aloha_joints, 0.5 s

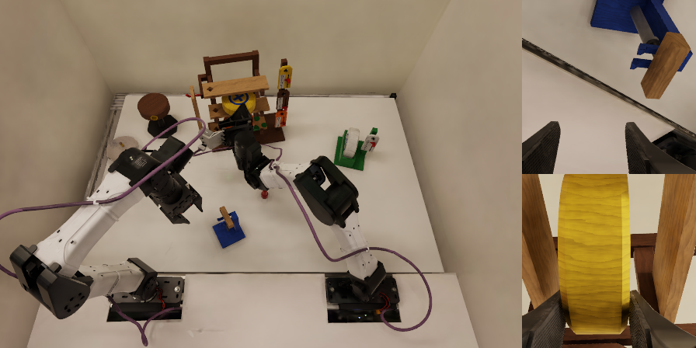R joints 46 129 82 49 28 -90, 502 46 210, 95 30 3, -2 -3 100, 34. L joints -32 70 72 -81 1 -77, 157 164 209, 15 -10 -98, 68 -71 18, 39. Camera -166 -8 964, 50 -1 -86, 0 -100 1
[-0.564, 1.226, 1.248, -1.419, 0.014, -1.336, 0.48, 0.795, 2.244, 1.425, 0.857, 0.495, -1.575, 0.41]

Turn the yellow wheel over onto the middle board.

[-0.564, 1.226, 1.248, -1.419, 0.014, -1.336, 0.48, 0.788, 2.302, 1.463, 0.864, 0.484, -1.571, 0.00]
